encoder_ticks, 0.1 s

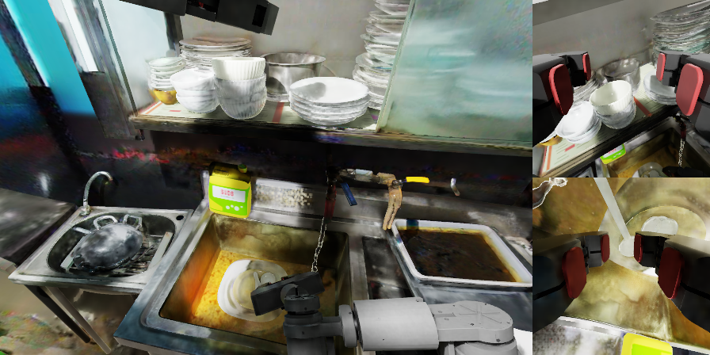R joints 146 -103 -9 69 23 -75 77, 622 -33 72, 57 7 -82, -28 95 -12, 49. L joints -44 73 -23 -101 -70 78 -53, 618 53 863, 84 -51 -21, -55 -79 -28, 106. Torso joints 570. Base. Head 0 35. Camera 131 0 876, 81 1 -58, 1 -100 0
3709,879,1948,2828,2308,1192,2922,49,1546,2875,1785,897,1250,2931,1448,106,570,0,0,2048,2048,2451

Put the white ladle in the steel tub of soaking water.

3697,879,1936,2808,2300,1211,2928,36,1546,2875,1785,897,1250,2931,1448,106,570,0,0,2048,2048,2450
